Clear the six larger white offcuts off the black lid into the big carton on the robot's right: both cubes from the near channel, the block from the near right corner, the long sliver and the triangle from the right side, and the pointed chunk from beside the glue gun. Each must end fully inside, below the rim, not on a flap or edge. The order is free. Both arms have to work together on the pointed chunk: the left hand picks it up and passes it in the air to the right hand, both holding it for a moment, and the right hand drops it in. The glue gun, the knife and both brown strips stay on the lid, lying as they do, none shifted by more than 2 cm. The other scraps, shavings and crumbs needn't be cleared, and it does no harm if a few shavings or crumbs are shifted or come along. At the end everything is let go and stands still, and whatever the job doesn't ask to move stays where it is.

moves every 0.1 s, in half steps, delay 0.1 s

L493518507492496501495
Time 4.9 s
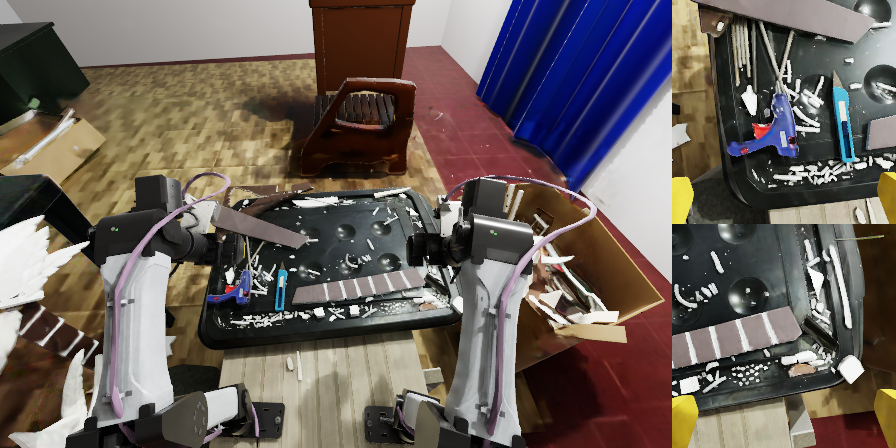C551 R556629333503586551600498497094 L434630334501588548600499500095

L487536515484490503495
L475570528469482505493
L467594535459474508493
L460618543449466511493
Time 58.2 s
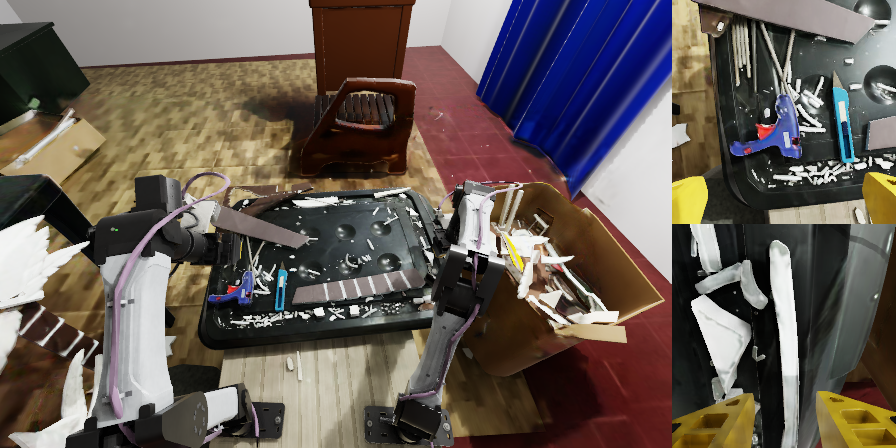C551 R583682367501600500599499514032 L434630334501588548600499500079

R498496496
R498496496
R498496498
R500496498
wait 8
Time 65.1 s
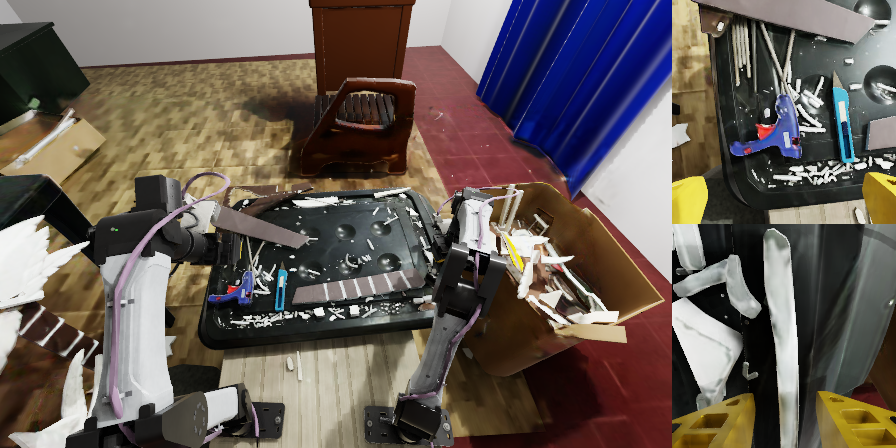C551 R583687366501600500599499516031 L434630334501588548600499500079

R500504500500500500493
R502504500500500498493
R502504500500500498493
R504504500500500498493
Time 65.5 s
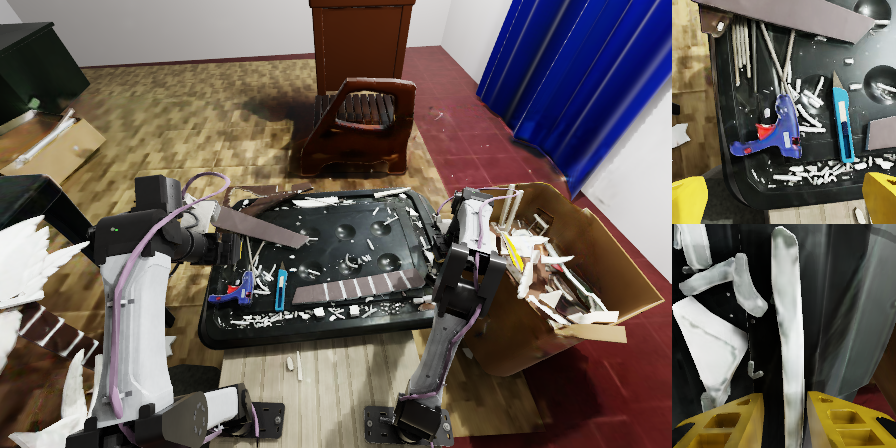C551 R583687366500600500599500516022 L434630334501588548600499500079

R504504500500500498493
R502504500500500498493
R500504500500500498494
R498504500500500500495
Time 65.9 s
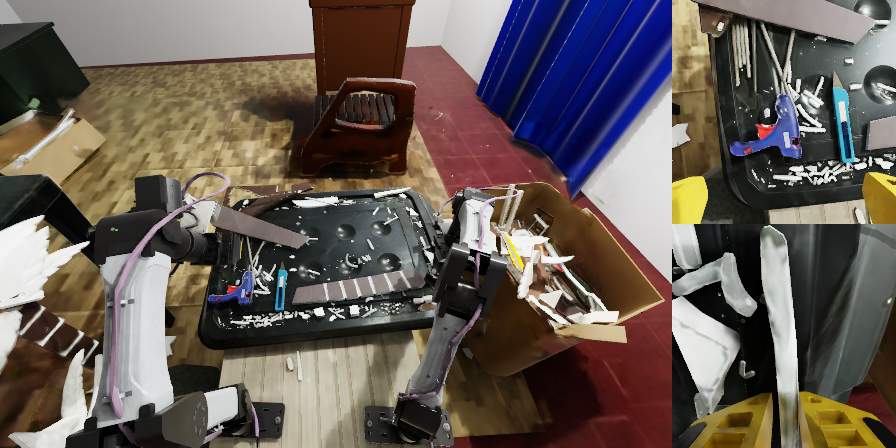C551 R584687366500600500599499515013 L434630334501588548600499500079

R496504500500500500495
R496504500500500500495
R496504500500500500495
R494496497496500500506
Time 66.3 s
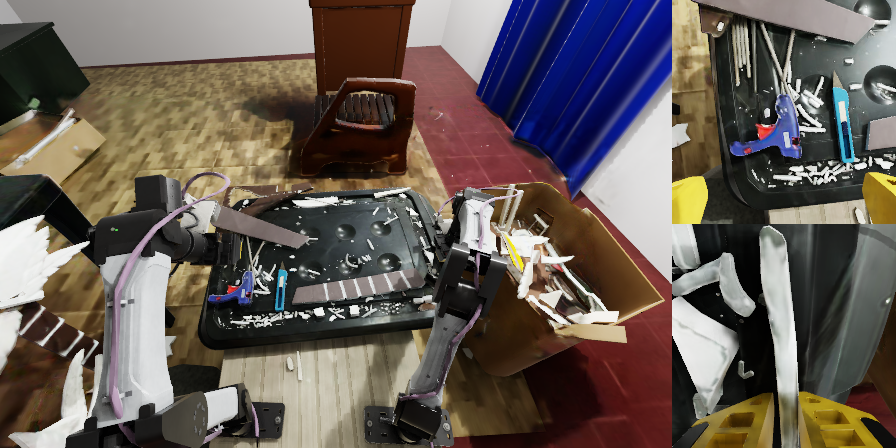C551 R584687366501600500599499515012 L434630334501588548600499500079

R495488493494500501500
R493454491502500498500
R493422487511500495500
R496412500521500490500
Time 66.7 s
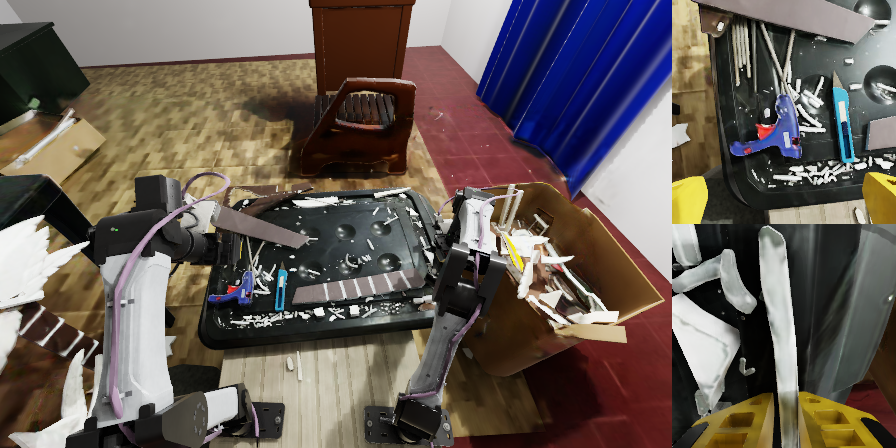C551 R584687365500600498599500515012 L434630334501588548600499500079

R501402510527500486500
R501422510523500490500
R503450510515500493500
R501468508511500495500
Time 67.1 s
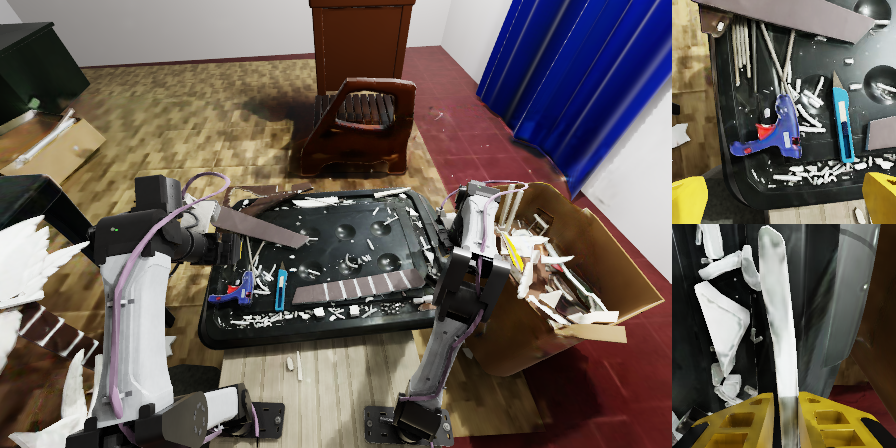C551 R584679365502600504599497515012 L434630334501588548600499500079

R499470508511500495500
R499470508511500495500
R499470508511500495500
R501470508511500495500
R501470508511500495500
R501472508511500495500
R501472508511500495500
R501472506509500495500
R501472506508500497500
R501472506508500497500
R501472506508500497500
R499472506508500497500
R520466504515506493500
R540462502519514492500
R577452497527526488500
R607448494533536487500
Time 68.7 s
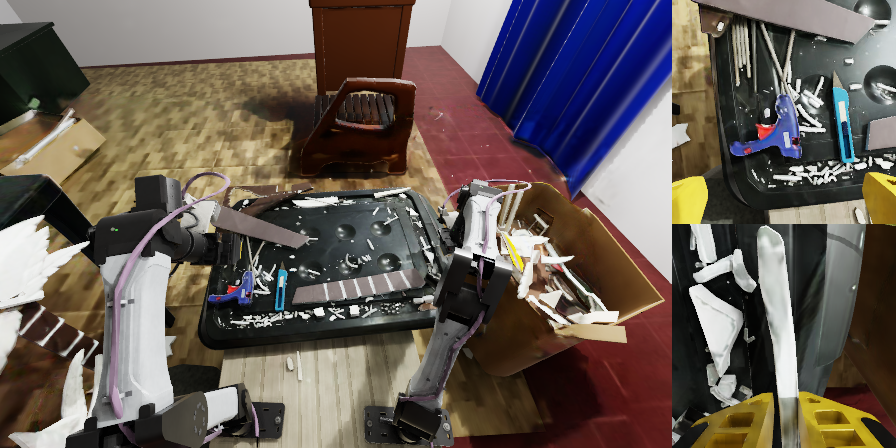C551 R586678365504600507599495512012 L434630334501588548600499500079

R637446491539546486500
R651448494544552482500
R657452498546554482500
R659456501548554480500
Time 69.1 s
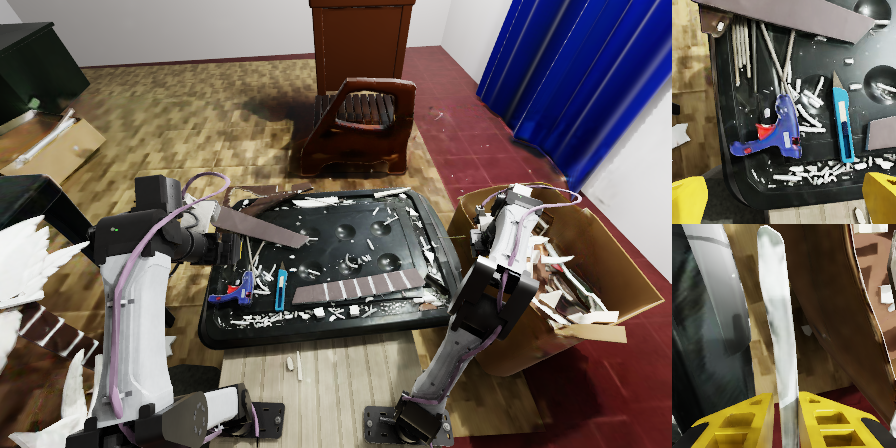C551 R607673360513597519599490486012 L434630334501588548600499500079

R660462505550554480500
R662468505552554479500
R664480505552554479500
R668492507550556479500
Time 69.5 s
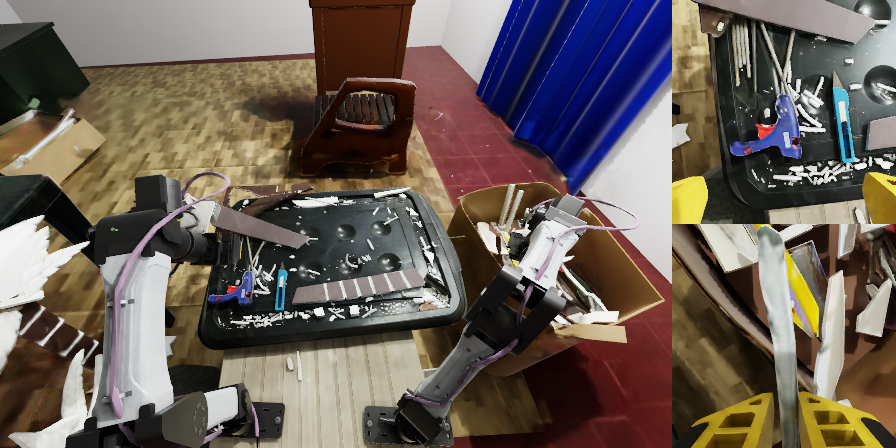C551 R632669356529590532589487456012 L434630334501588548600499500079

R664506511548554480500
R658520512546550482500
R641520513540544482500
R629506512538540479500
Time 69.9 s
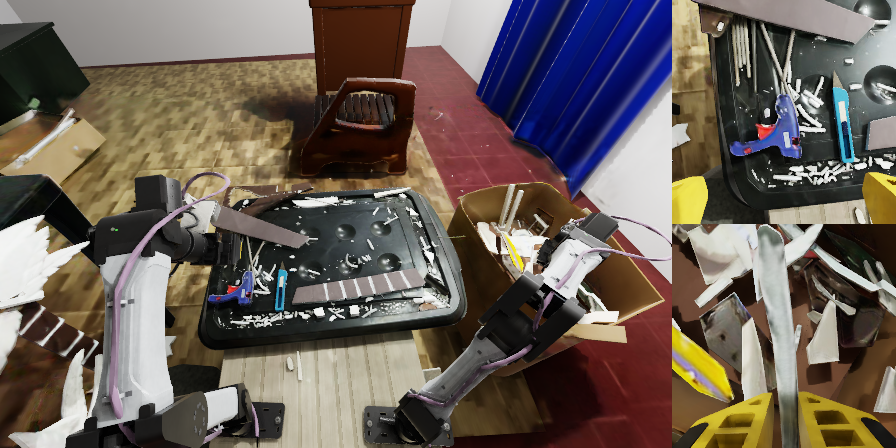C551 R654674353543582537573492432012 L434630334501588548600499500079

R607492514532532479500
R591486514528526480500
R565484514520518484524
R545482512515512487524
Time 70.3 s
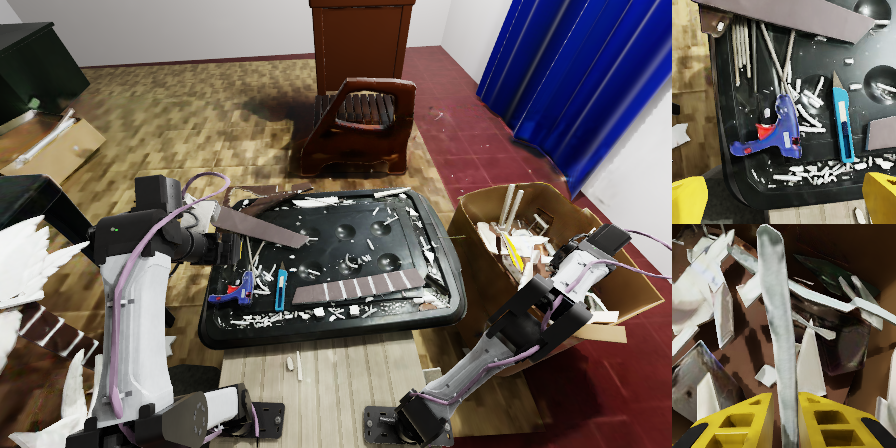C551 R667677353552576539562498421016 L434630334501588548600499500079

R531484509511508489515
R527484509509506489500
R527484509507504489500
R526486506507504489500
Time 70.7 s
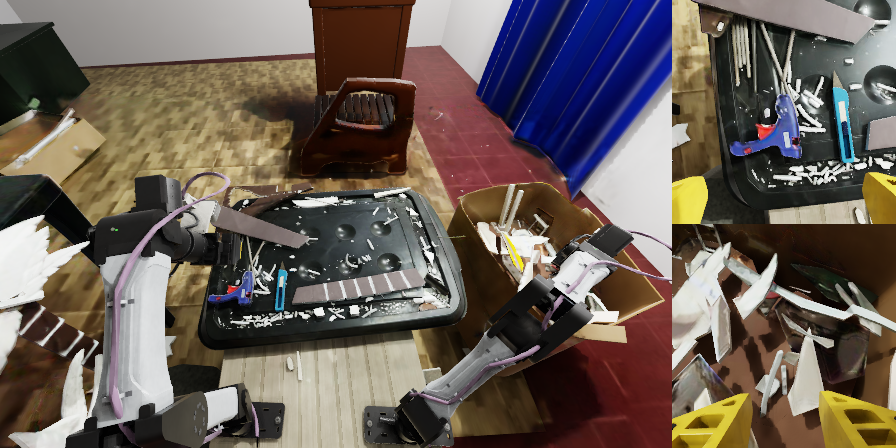C551 R669677354553575540560500420035 L434630334501588548600499500079

R521480508507502489500
R517474510507502489500
R517476508507502489500
R517476508507502489500
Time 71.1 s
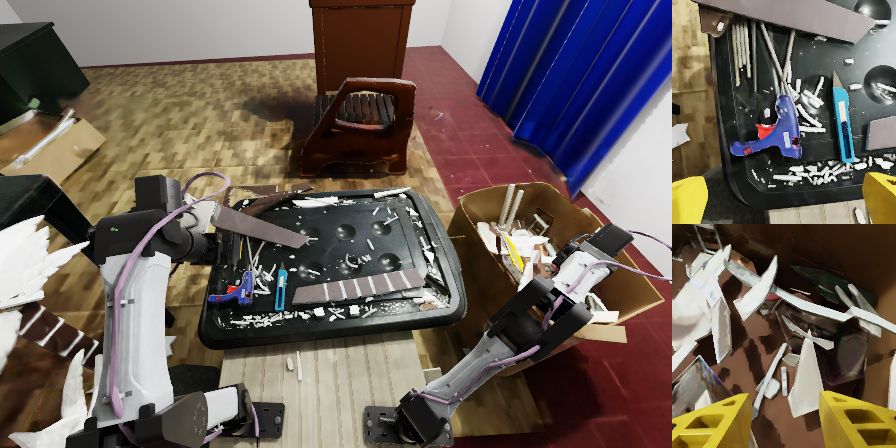C551 R669677354554574540559500420035 L434630334501588548600499500079

R517476508507502489500
R517478508507502489500
R517478508507502489500
R516480505505502490500
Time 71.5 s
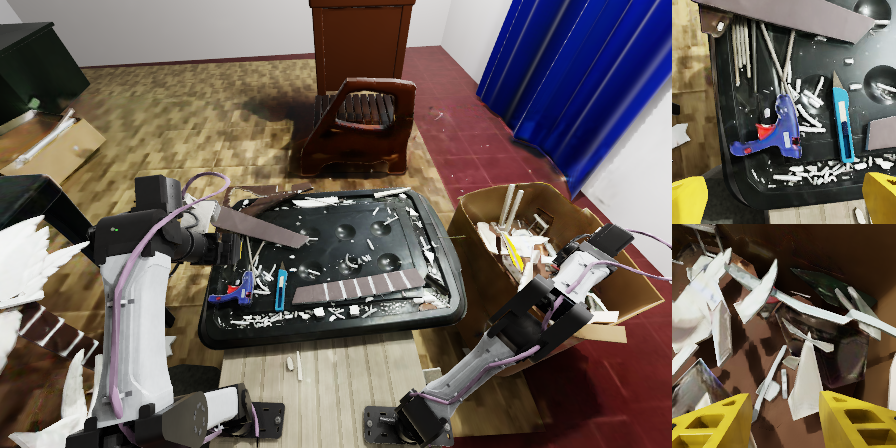C551 R670676355555573541559500420035 L434630334501588548600499500079

R512484505505502492500
R512484503503502492500
R512484503503502492500
R512484503503502492500
R510484503503502492500
R510484503503502492500
R510486505505502494500
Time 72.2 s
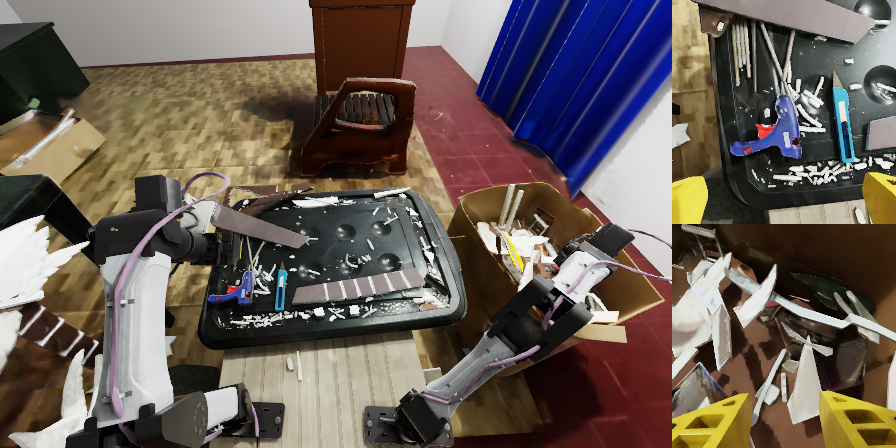C551 R670676355556572541559500419035 L434630334501588548600499500079

R508488505503502494500
R508488503503502494500
R508486503503502494500
R508488505
R508488505
R508488505
R508486505504500496500
R506488505
R506488505
R506488505
R483488507498494500500
R463488509492488503500
R423490511481476508500
R386488514471464513500
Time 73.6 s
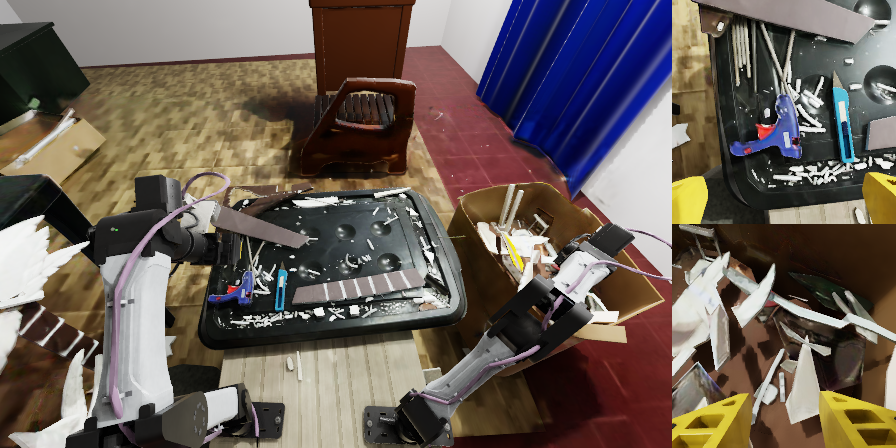C551 R669676354555574540560499420035 L434630334501588548600499500079

R348480518462452519495
R328474518458446522495
R316478511453442526494
R313484505449440527500
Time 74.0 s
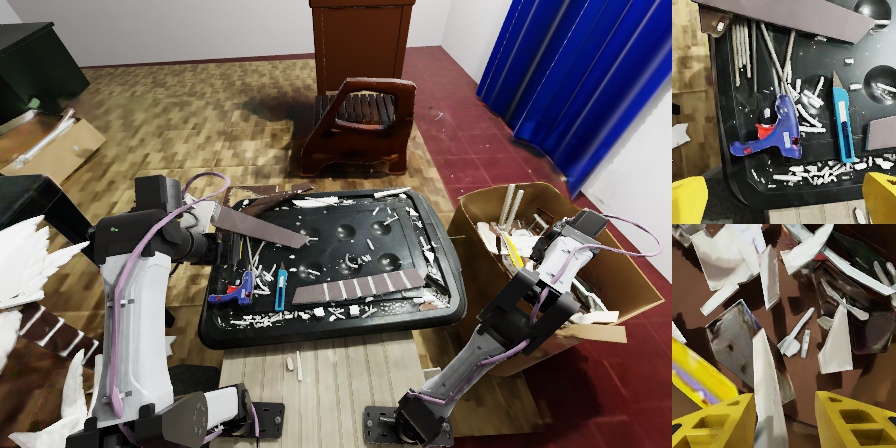C551 R649676359539585536576492435030 L434630334501588548600499500079

R313484501449440527500
R312484495449442529500
R312490489445442531495
R315498485443442531495
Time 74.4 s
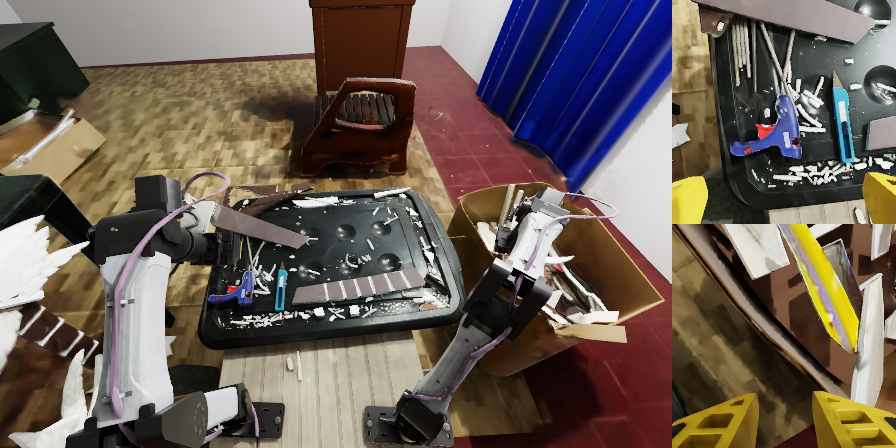C551 R621673365520595526592490463027 L434630334501588548600499500079

R315522481443452531500
R314540473445460529500
R330548466456476522500
R352544472471488513500
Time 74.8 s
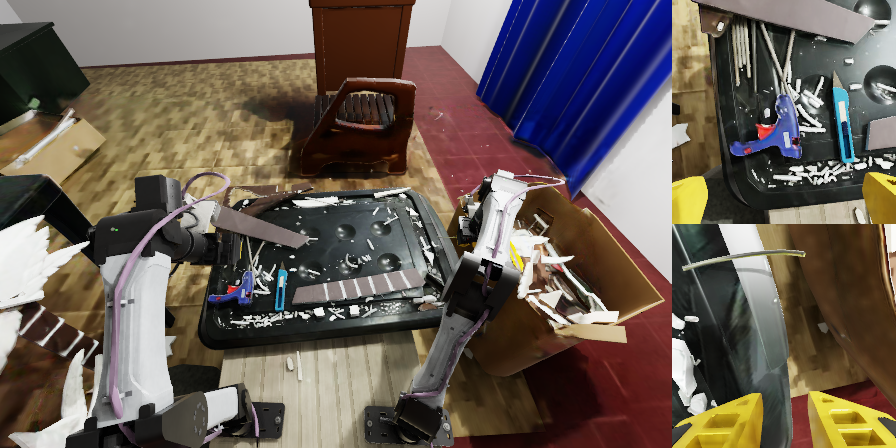C551 R593672369505599510599496490024 L434630334501588548600499500079

R390546474481498508500
R425526491
R462510502506506499500
R484508503506506499500
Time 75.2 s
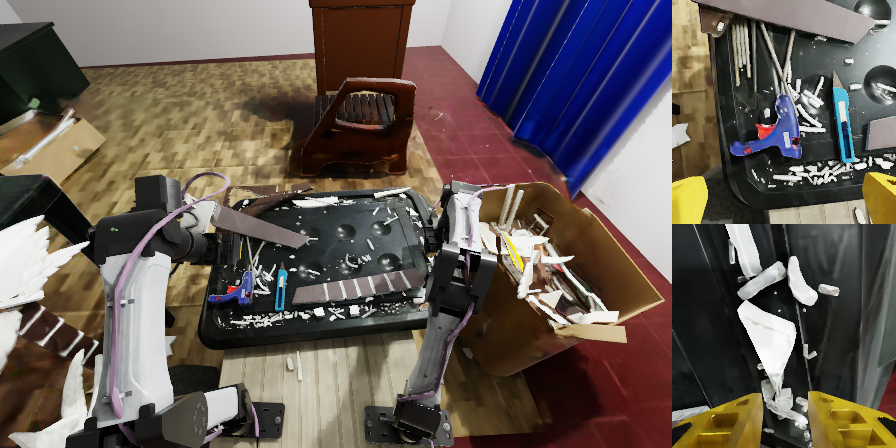C551 R574683366500600497600500496024 L434630334501588548600499500079

R496502500504506498500
R497494494
R497488492
R497486488
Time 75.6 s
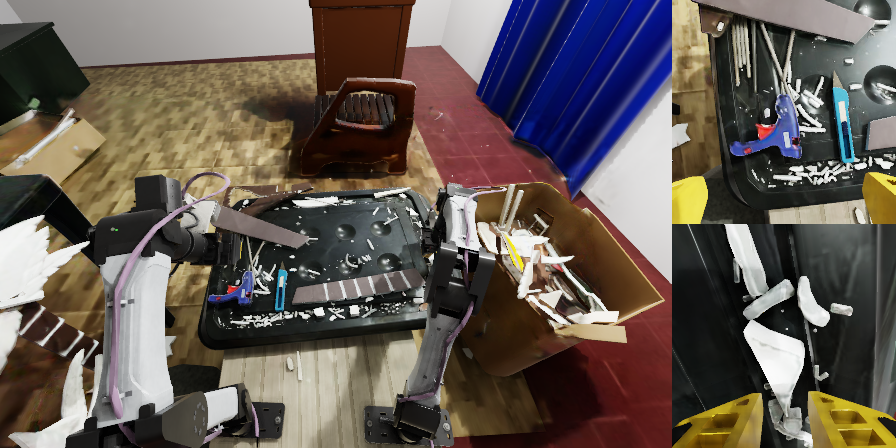C551 R574685368501600500600499494024 L434630334501588548600499500079

R495484486
R495484486
R493484483
R495484484
R495484484
R495484484
R493484483
R493484485
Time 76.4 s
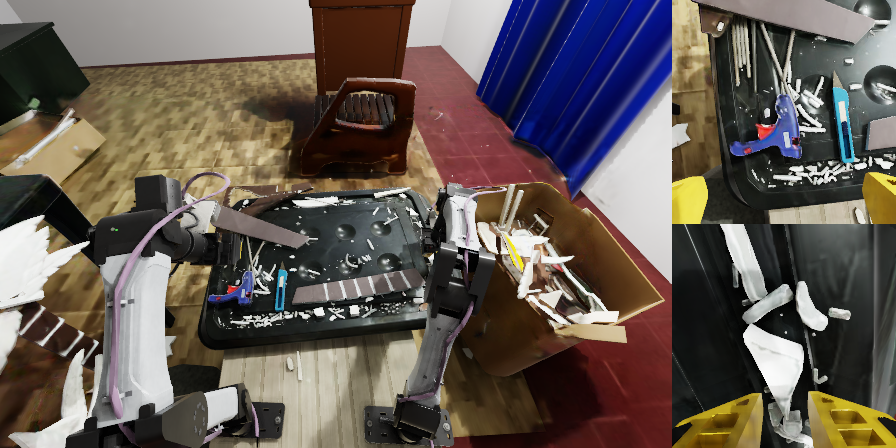C551 R574685368501600501600499493024 L434630334501588548600499500079

R495486486
R495488486
R497490486
R495490486
R495490486
R495490486
R497490488
R497490488
R495490488
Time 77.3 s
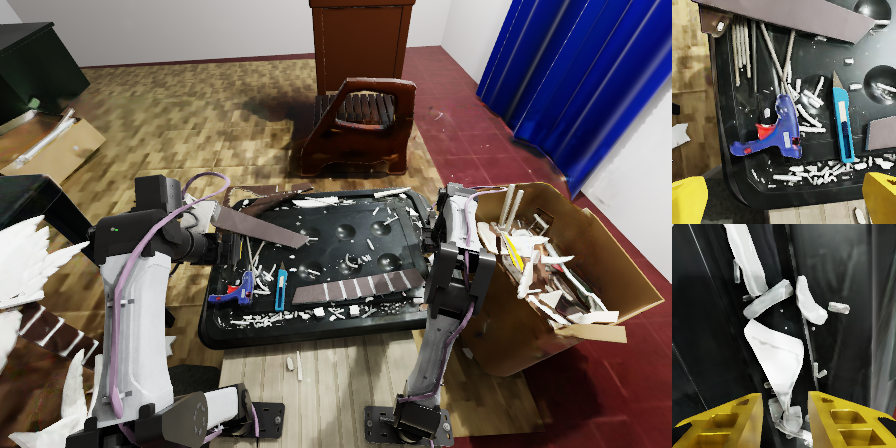C551 R574685368501600501600499493024 L434630334501588548600499500079

R495492488
R495492488
R497492488
R497494488
R497494490
R497496490
R497496492
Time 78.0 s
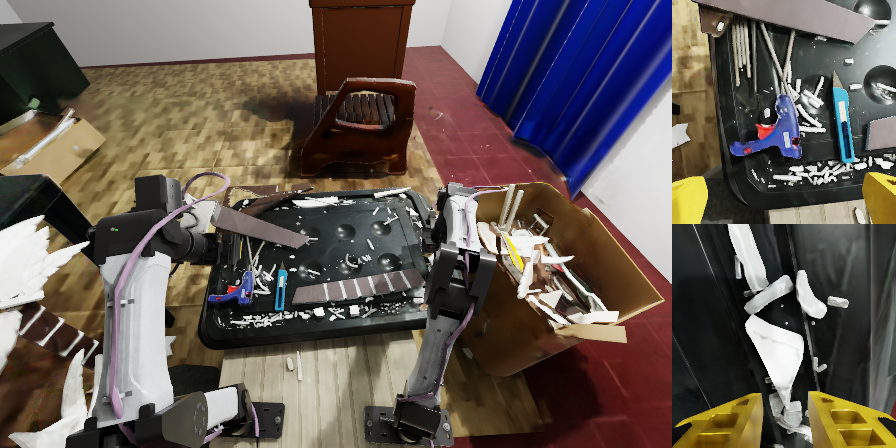C551 R574684367501600501600499493024 L434630334501588548600499500079

R499496492
R499496492
R499496492
R497496492
R497496492
R497496494
R499496494
R499496494
R499496494
R497506486498492502505
R496518480496484502505
R495526484498486502500
R498530498502488500500
R501526508504492500500
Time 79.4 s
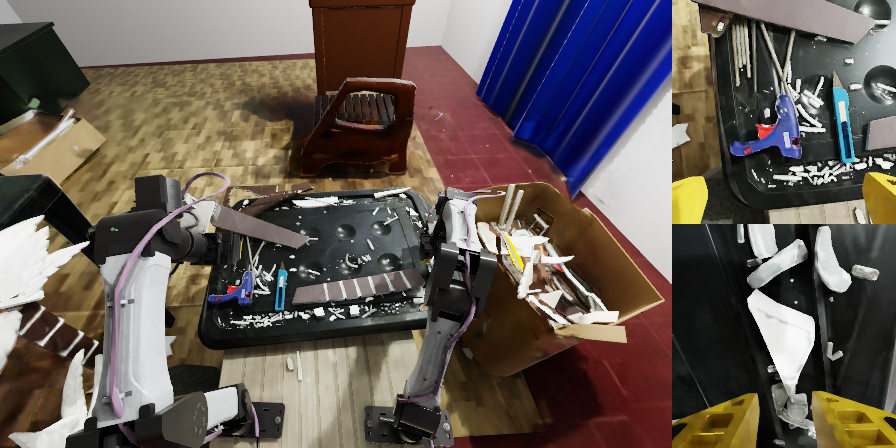C551 R572687363500600497600500497028 L434630334501588548600499500079

R503520510506494499500
R503510512506496499500
R501510512
R503510512
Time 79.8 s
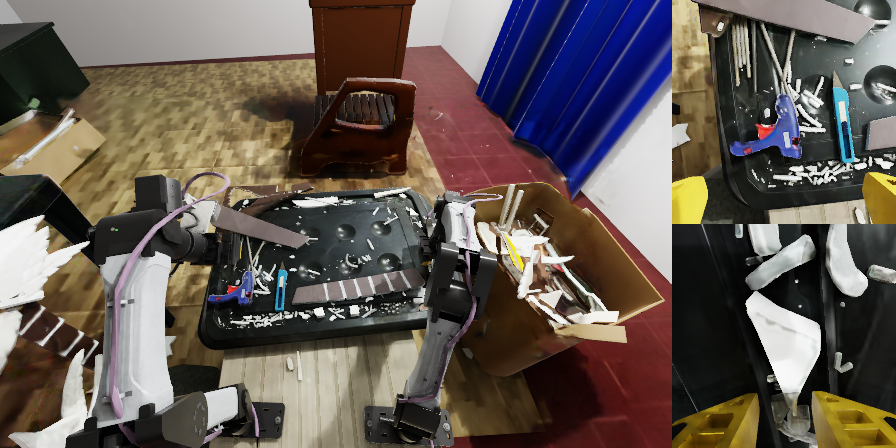C551 R572689363500600498600500498028 L434630334501588548600499500079

R505512514504498498500
R505512514
R505512514
R505512514
R505512514
R503512512
R503510510
R503510506
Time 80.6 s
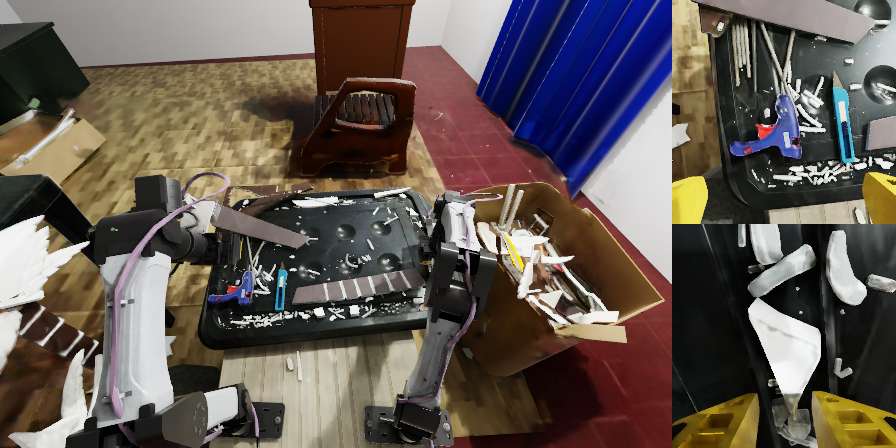C551 R572689364500600499600500498028 L434630334501588548600499500079

R504510502
R504510502
R504510502
R504510502
R504510502
R504510502
R504510502
R502510502
R502510502
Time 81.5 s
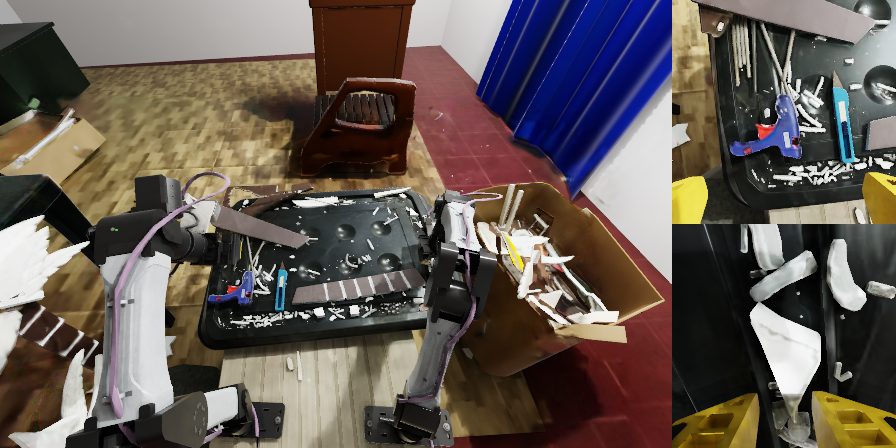C551 R572689364500600500600500499028 L434630334501588548600499500079

R502510502
R504510502500500500495
R502510502500500500495
R502508500498502500493
R501508494496502502495
R499508494
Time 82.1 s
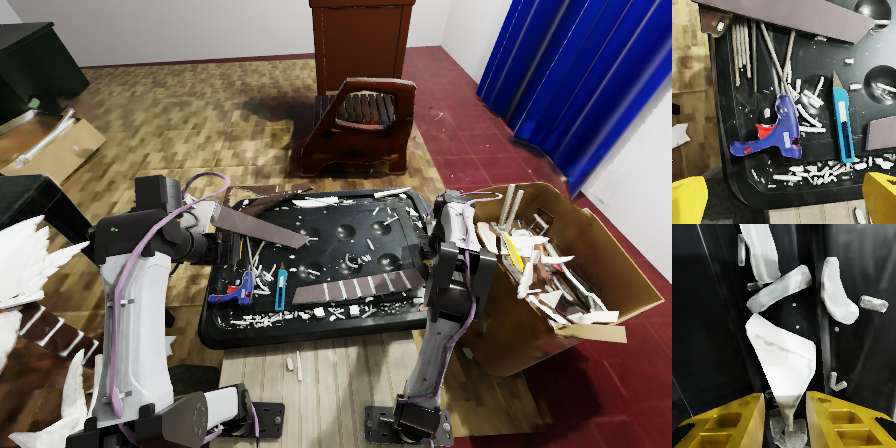C551 R573689366501600501600499499021 L434630334501588548600499500079

R499506494
R499506492
R499506492
R499506492
R499506492
R499506492
R499506492
R499506492
R499506492
R499504492
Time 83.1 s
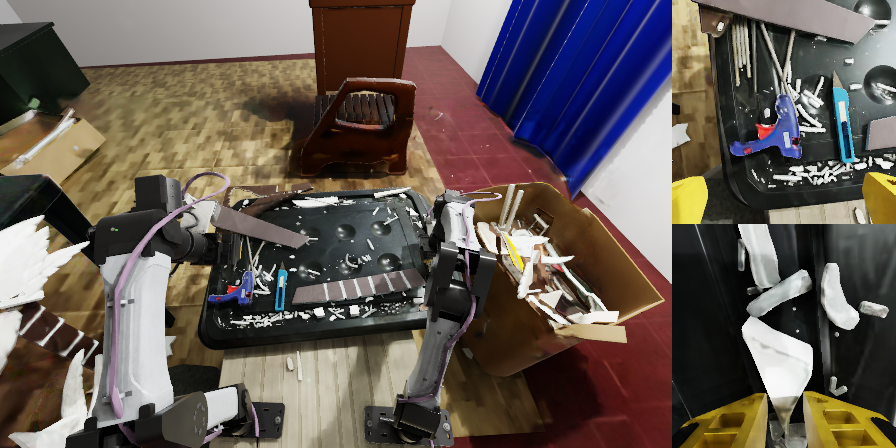C551 R573690366501600502600499499019 L434630334501588548600499500079

R501504492
R501504492
R501504492
R501504492
R501504494
R501504492
R501504492
R501504494
R501504494498500500495
R501504492498500500495
R501502494498500500493
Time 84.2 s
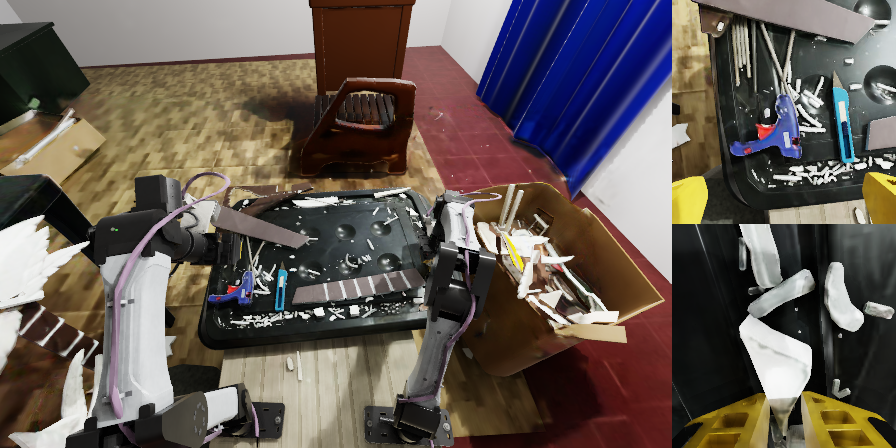C551 R573690366500600501600500499016 L434630334501588548600499500079

R501502494498500500494
R501502494498500500495
R501502494498500500495
R501486490496502500506
R499472486494502499500
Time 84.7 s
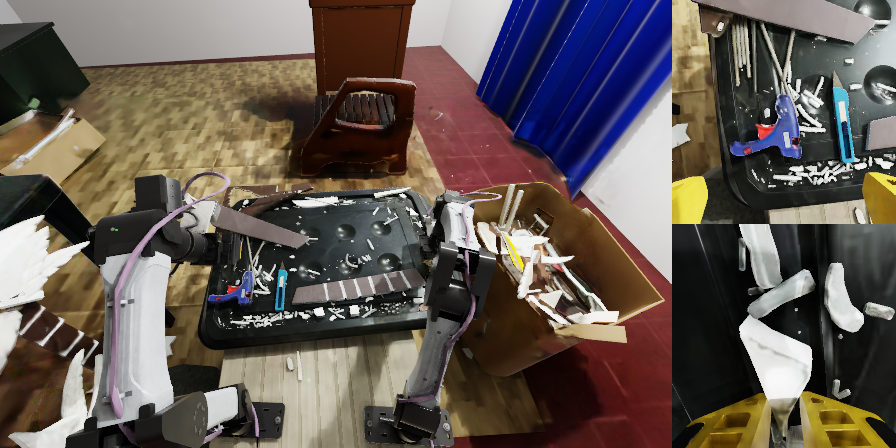C551 R573690366500600501600500499015 L434630334501588548600499500079

R501440486500502498500
R499410488508500497500
R497404494514500495500
R494402497518500496500
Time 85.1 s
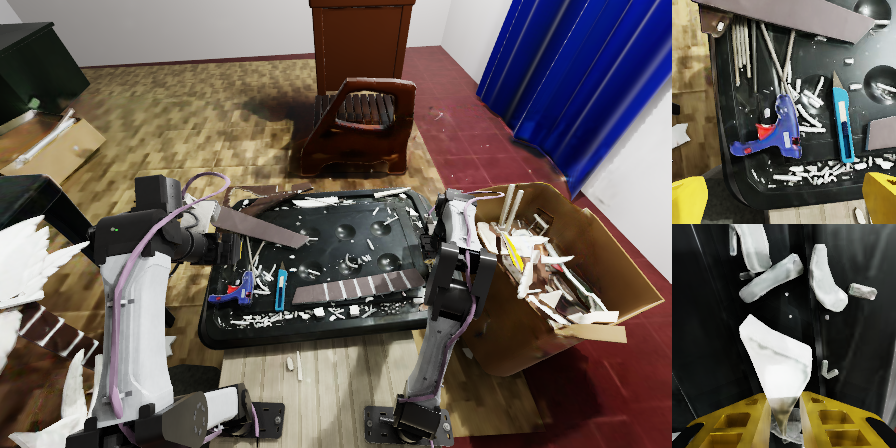C551 R574687364501600498600499499015 L434630334501588548600499500079

R494420503518500498500
R495442510516500497500
R493456509512500499500
R493458507512500499500
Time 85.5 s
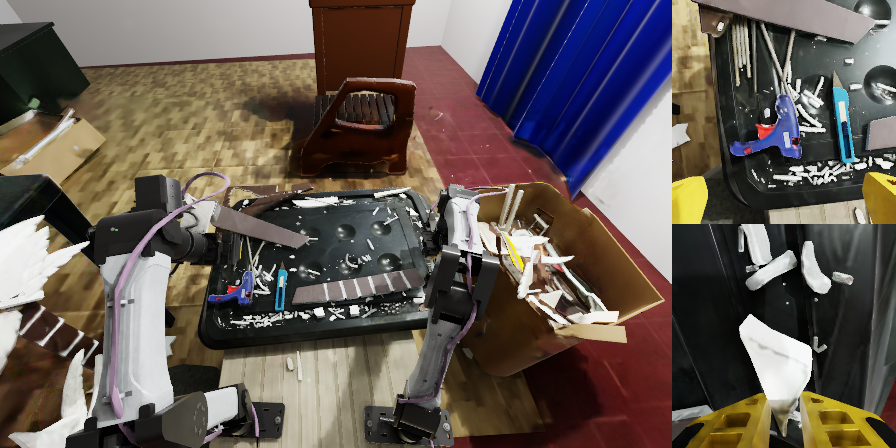C551 R574683364502600501600498499015 L434630334501588548600499500079

R493458507512500499500
R493458507512500499500
R493458507512500499500
R493458507512500499500
R495458508512500499500
R495462506510500499500
R495474506508498499500
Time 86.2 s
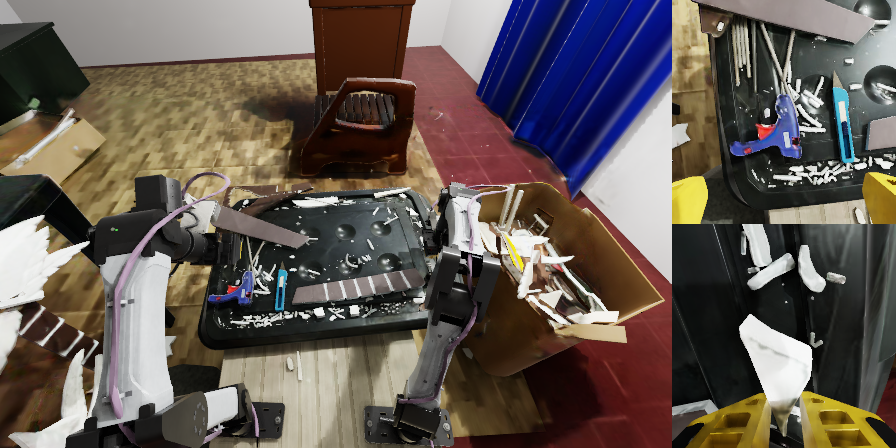C551 R574680365503600504600497498015 L434630334501588548600499500079

R494488501
R494494499
R494496499
R494496499
R494496499
R494496499
R494494499
R496496500
